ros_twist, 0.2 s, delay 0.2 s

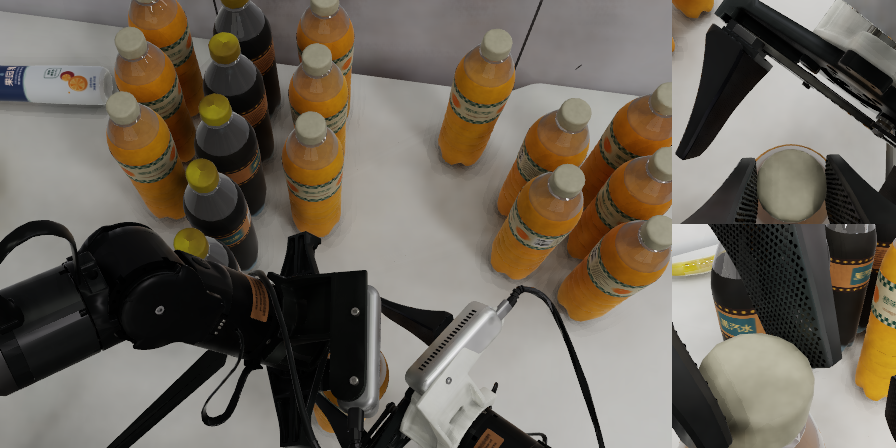R 209 -29 213, 49 81 -31, 86 -52 -1, 95. L 200 -32 257, 5 -63 -78, -99 -15 5, 30. Camera 80 -32 865, 35 6 -93, 15 -99 0

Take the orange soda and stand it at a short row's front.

right_twist: {linear: {x: -0.038, y: -0.060, z: -0.002}, angular: {x: 0.02, y: 0.02, z: -0.02}}
right_gripper: {position: 0.096}
left_twist: {linear: {x: -0.004, y: 0.025, z: 0.001}, angular: {x: -0.02, y: -0.01, z: 0.04}}
left_gripper: {position: 0.016}
